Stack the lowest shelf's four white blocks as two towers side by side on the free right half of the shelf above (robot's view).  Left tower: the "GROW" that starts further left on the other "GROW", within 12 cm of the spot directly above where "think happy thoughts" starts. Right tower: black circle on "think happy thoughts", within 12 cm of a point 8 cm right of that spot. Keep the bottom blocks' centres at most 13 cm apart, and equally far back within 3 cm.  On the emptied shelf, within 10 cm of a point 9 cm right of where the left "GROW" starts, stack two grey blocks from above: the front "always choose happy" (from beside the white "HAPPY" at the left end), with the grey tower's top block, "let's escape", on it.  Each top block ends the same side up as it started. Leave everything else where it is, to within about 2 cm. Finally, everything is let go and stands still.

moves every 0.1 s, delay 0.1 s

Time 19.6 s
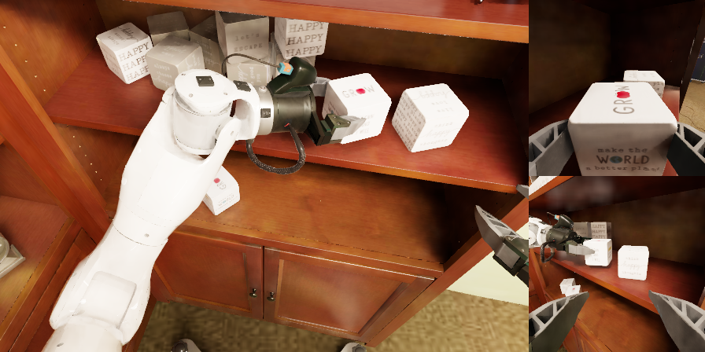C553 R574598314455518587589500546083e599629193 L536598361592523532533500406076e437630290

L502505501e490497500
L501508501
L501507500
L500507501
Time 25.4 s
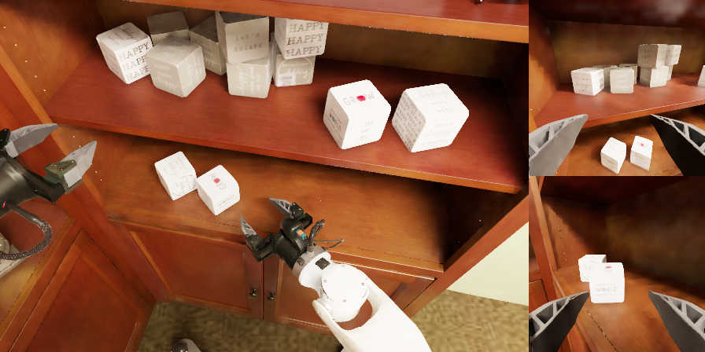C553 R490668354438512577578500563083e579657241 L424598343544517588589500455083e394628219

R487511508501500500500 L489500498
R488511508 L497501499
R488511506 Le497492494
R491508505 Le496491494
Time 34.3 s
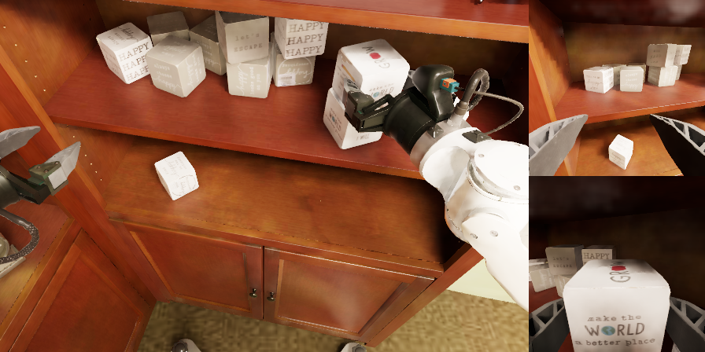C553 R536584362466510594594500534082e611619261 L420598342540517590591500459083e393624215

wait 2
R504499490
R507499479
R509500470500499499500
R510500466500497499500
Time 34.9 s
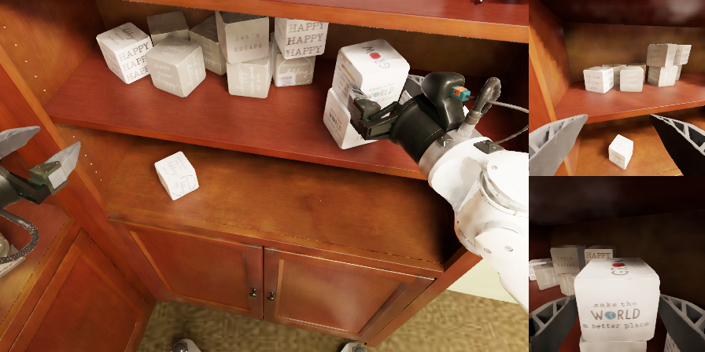C553 R538584356466510593594500534083e614617256 L420598342540517590591500459083e393624215

R507500477
R499506481499492499500
R491512478499485500500
R486518478499484498500
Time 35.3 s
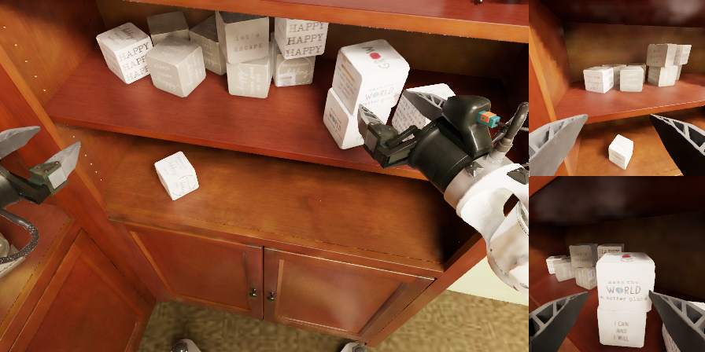C553 R538584346456510589590501544083e620610243 L420598342540517590591500459083e393624215

R480522480498483499500
R486515488499489500500
R486514492499493500500
R477517488500490500500
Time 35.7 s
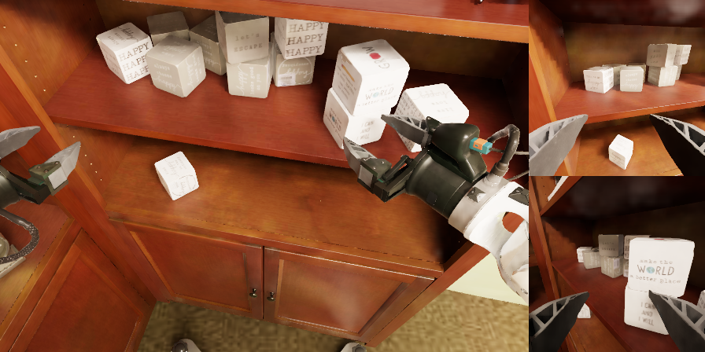C553 R531591339440511579579500561083e621612235 L420598342540517590591500459083e393624215

R472522485499488500500
R484515491499493500500
R483514493500495500500
R476518492500494500500
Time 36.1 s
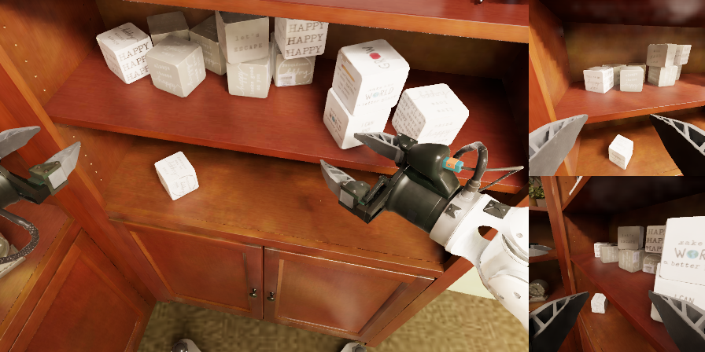C553 R523597335430511571571500570083e620612236 L420598342540517590591500459083e393624215

R470523489499492500500
R480514493500495500500
R480514496500497500500
R476519498500498500500
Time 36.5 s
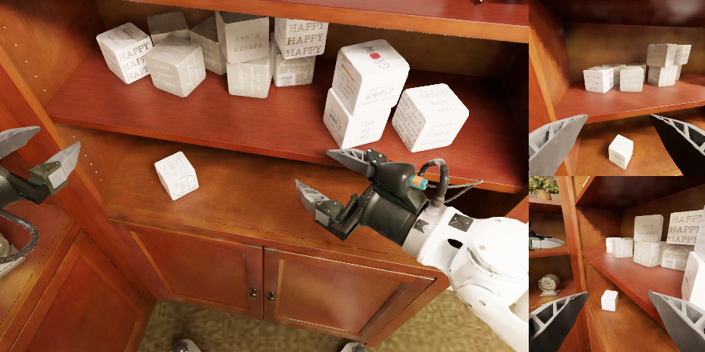C553 R513605332425512565566499575083e619616240 L420598342540517590591500459083e393624215

R470523496499497501500
R480515498
R482516502
R479521506
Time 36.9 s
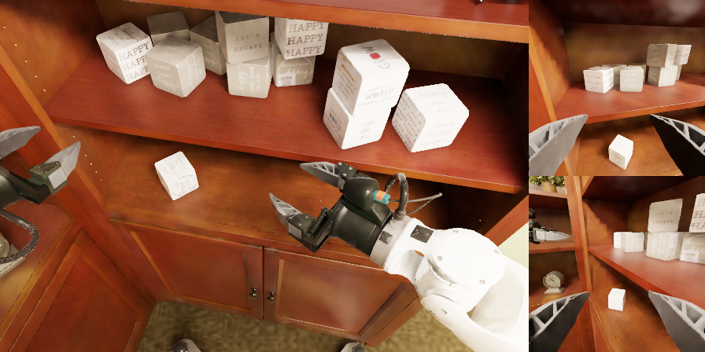C553 R504612331423512563564500577083e614625245 L420598342540517590591500459083e393624215

R473526505500499500500
R482517503
R484517506
R481521511
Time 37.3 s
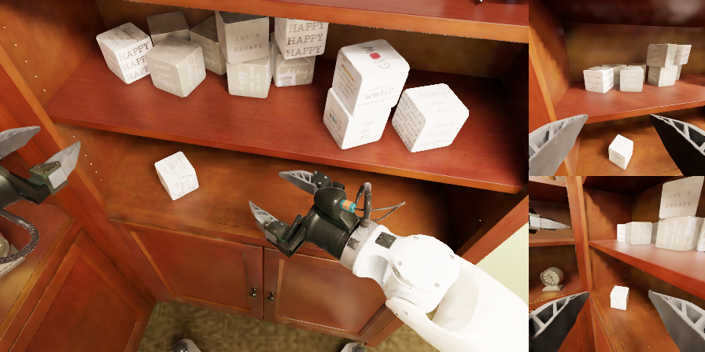C553 R496620333423512563563499577083e607633249 L420598342540517590591500459083e393624215

R476527513499501501500e475524510
R484517508e482517505
R485517508
R482522513500502500500
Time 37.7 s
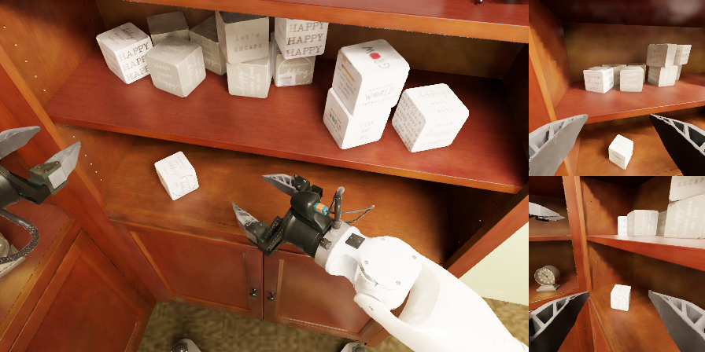C553 R489628338424511564564500577083e600640252 L420598342540517590591500459083e393624215

R478527515
R485517509
R486518510500501500500
R482521514
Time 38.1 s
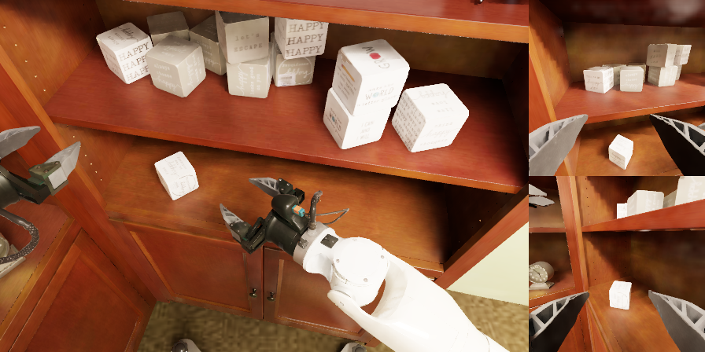C553 R482637343425510565566499575083e592645256 L420598342540517590591500459083e393624215

R479528516499502500500
R487517511
R486517510
R483521515501502500500
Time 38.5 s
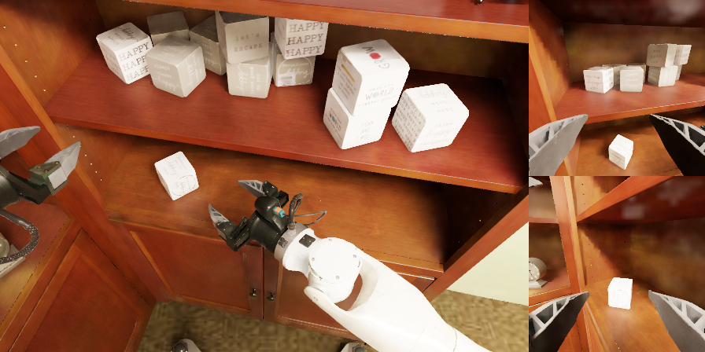C553 R475645349426511567567500574083e585648259 L420598342540517590591500459083e393624215

R479527516
R486518511
R487517512499502500500
R483521515e475508505
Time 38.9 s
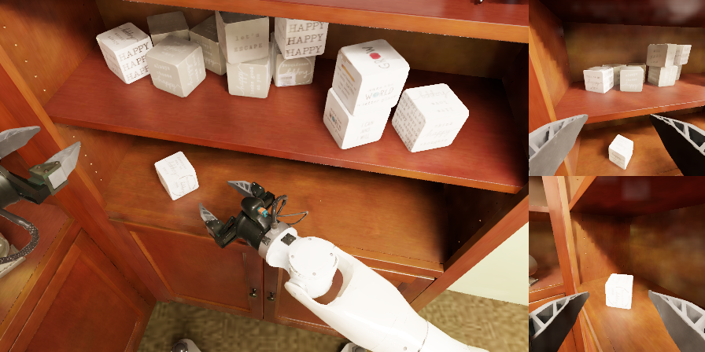C553 R470653354428511568569500573083e578650261 L420598342540517590591500459083e393624215

R479527516500502500500
R487518511
R486518510
R483520516500502500500
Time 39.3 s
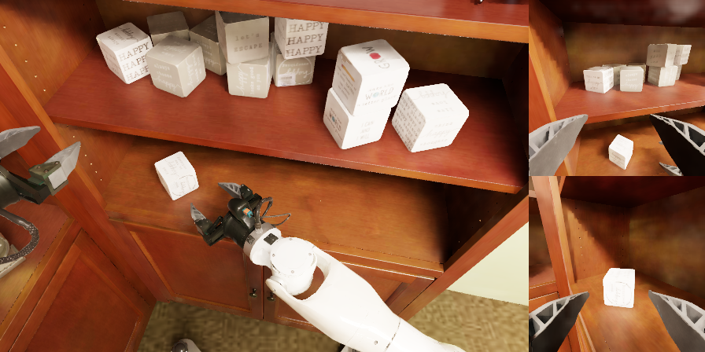C553 R463661359429511570570500571083e569652264 L420598342540517590591500459083e393624215

R481525516
R487518511500502500500
R490514509
R489513508
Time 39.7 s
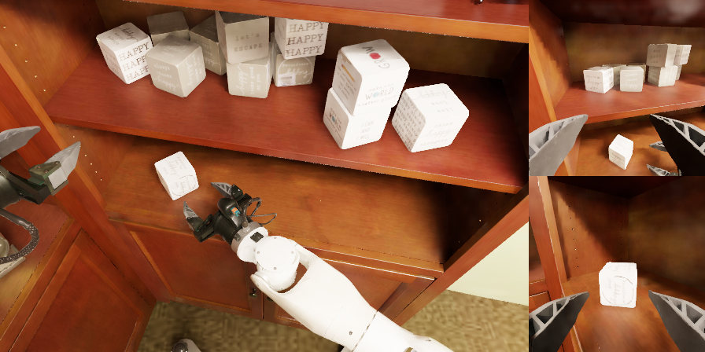C553 R457670365431510572572500569083e560653267 L420598342540517590591500459083e393624215

R490512508
R492510507500501500500
R493508505
R494506504
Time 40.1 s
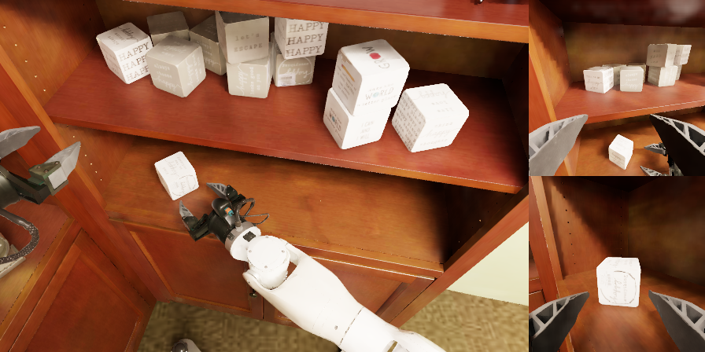C553 R454674368432510572573500569083e556652268 L420598342540517590591500459083e393624215

R496504504
R496503503
R496504502
R496503501
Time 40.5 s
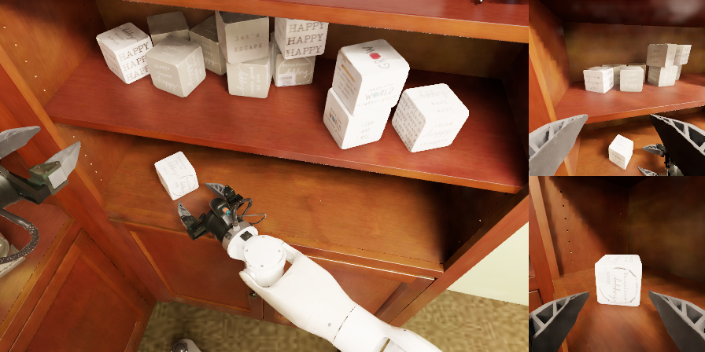C553 R453676369432510573573500568083e553652269 L420598342540517590591500459083e393624215

R496503502500501500500
R496502502
R497501501
hold
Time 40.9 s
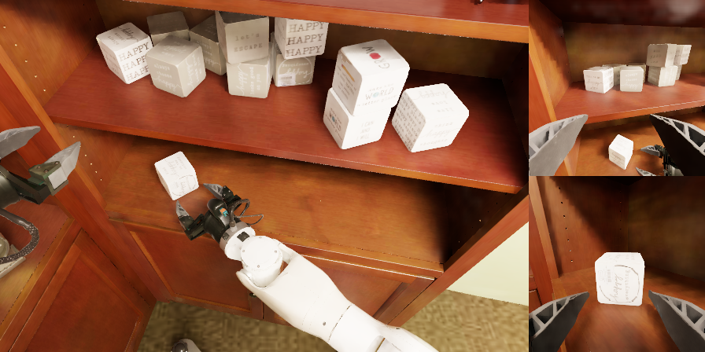C553 R452677370433510573574500568083e551651270 L420598342540517590591500459083e393624215

hold
hold
R493500509500503499500
R488501518500507499500
R484500520501507500500
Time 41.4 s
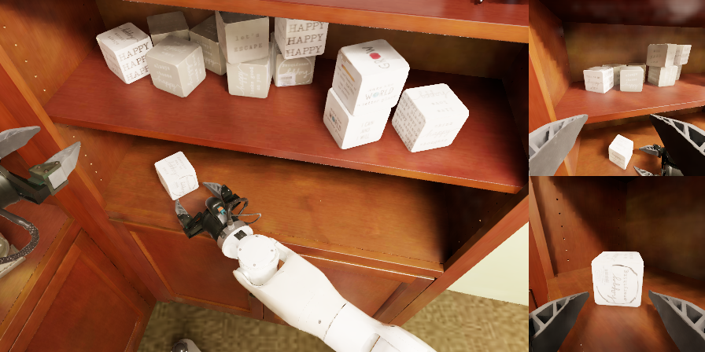C553 R450677372435511575576500565083e548650271 L420598342540517590591500459083e393624215

R487502519500506500500
R493503513499504500500
R494501510500503500500
R495502511
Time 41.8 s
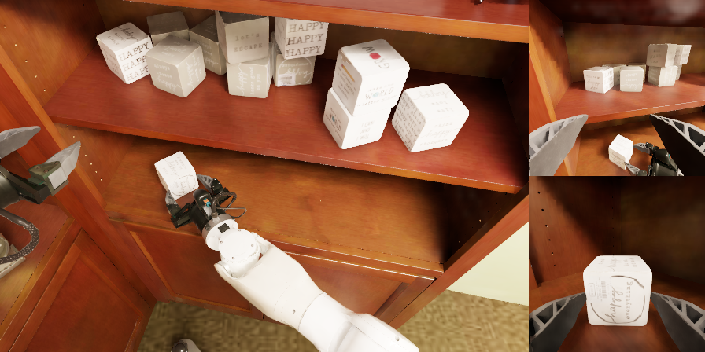C553 R445678378441510580580500560083e538647274 L420598342540517590591500459083e393624215

R493501510500502500500
R495501509500503500500
R497501505
R499500503500501500477
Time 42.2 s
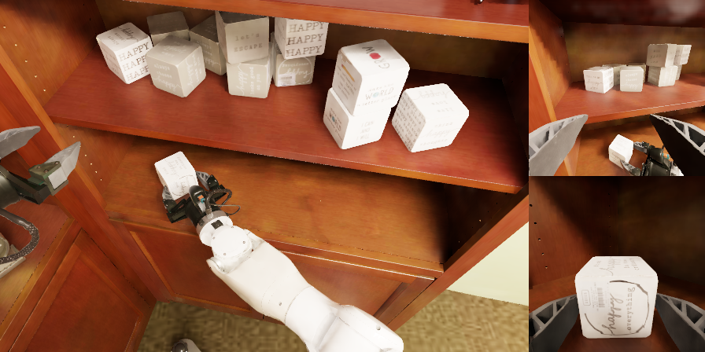C553 R443678382443510582582500557083e532643276 L420598342540517590591500459083e393624215

R501500501500500500477
R500500500500500500485
R500500500500500500485
R500500500500500500485
R500494499
R501488499
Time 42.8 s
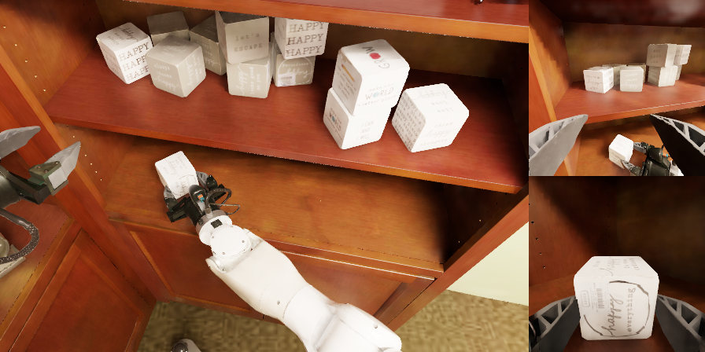C553 R443678382444511582582499557075e531643276 L420598342540517590591500459083e393624215

R500489499
R500495499
hold
hold
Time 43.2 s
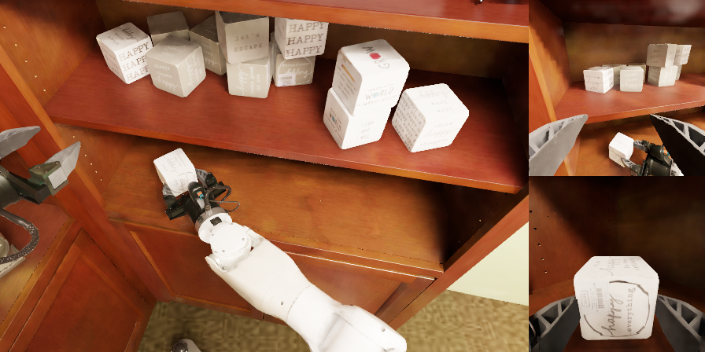C553 R443675382444510582582499557075e534644276 L420598342540517590591500459083e393624215

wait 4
R505494489500499500490
R510488478500498500490
R511479469500496501490
R509472465500494501490
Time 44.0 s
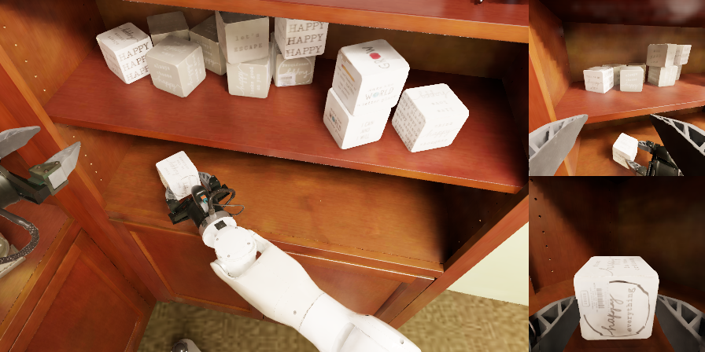C553 R446673376442511581581499558075e541648273 L420598342540517590591500459083e393624215

R510464462501493502490
R511460460501492501490
R512459459500492501490
R513457459500492501490
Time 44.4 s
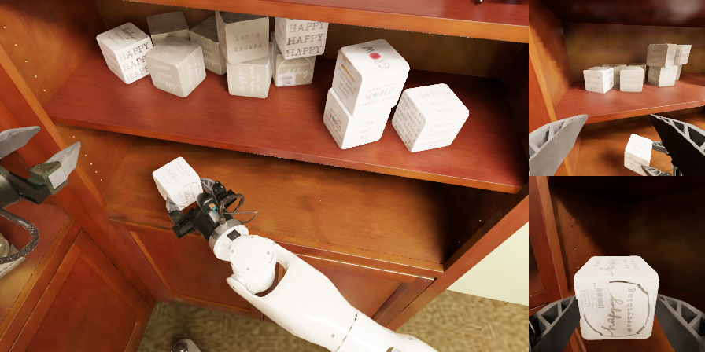C553 R451657359434512574574499567075e558653266 L420598342540517590591500459083e393624215

R515456461500492501490
R517455464501492501490
R520455467501493501490e525499488
R522455468501493501490e523498489
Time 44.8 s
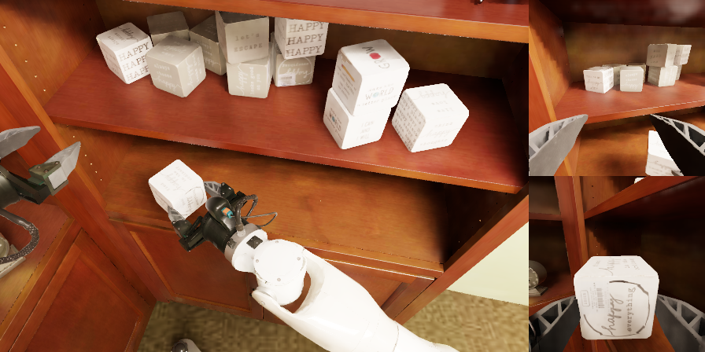C553 R457643346427512567568499574075e570653263 L420598342540517590591500459083e393624215

R526453473500494502490
R529453477500495501490
R532453482501496501490
R535454486501496501490
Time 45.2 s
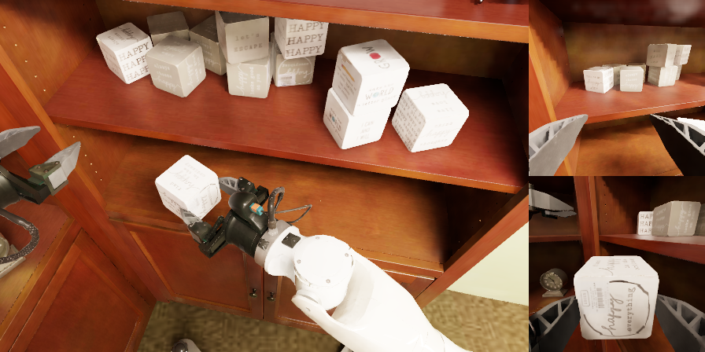C553 R468625335421512561561500579075e579651260 L420598342540517590591500459083e393624215

R539456491
R541456494502498500490
R544458495
R547461498
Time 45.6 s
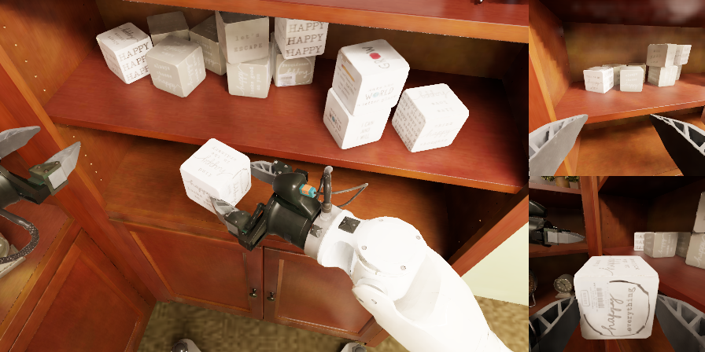C553 R483609330419512557557501582075e589646258 L420598342540517590591500459083e393624215

R548464499501502500490e536474492
R549467499501503500490e540469487
R544473500502504500490
R537479500501504500490
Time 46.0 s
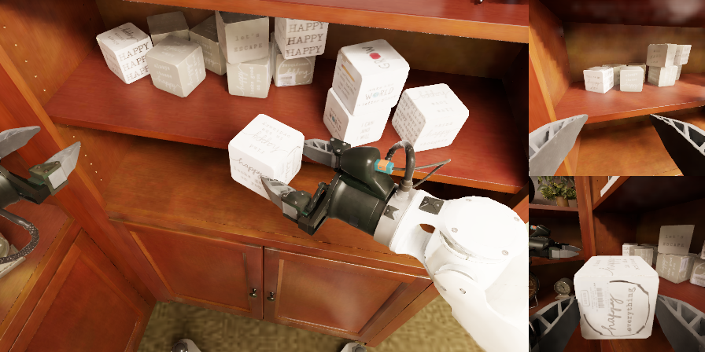C553 R502595329420512559559500581075e602636255 L420598342540517590591500459083e393624215

R534483500500504500490e526475480
R522487500e525473483
R523491500500503499490
R529489499500504500490
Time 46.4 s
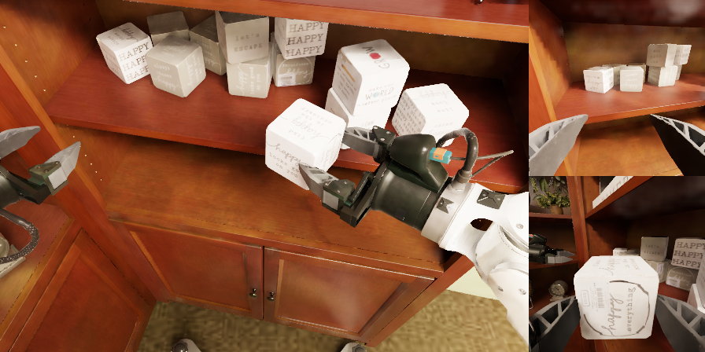C553 R514589328422511562562500578075e611628247 L420598342540517590591500459083e393624215

R536485501501506500490e514485474
R523491500500504501490e513483479
R524493501500505500490
R531492501500507500490
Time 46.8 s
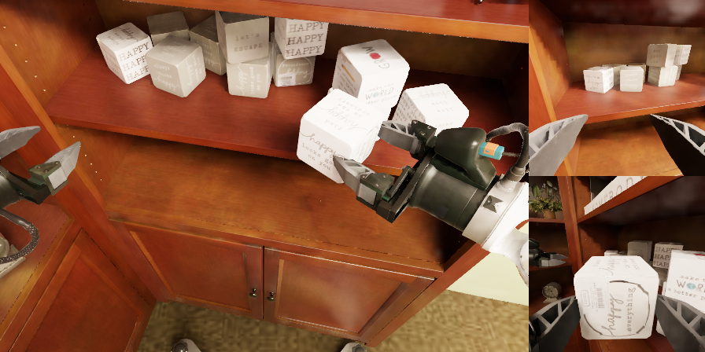C553 R526585328427512567568500574075e615624238 L420598342540517590591500459083e393624215

R536487501501508501490
R523491501500505501490e505493484
R524492503500506501490e507489483
R533495505500509500490
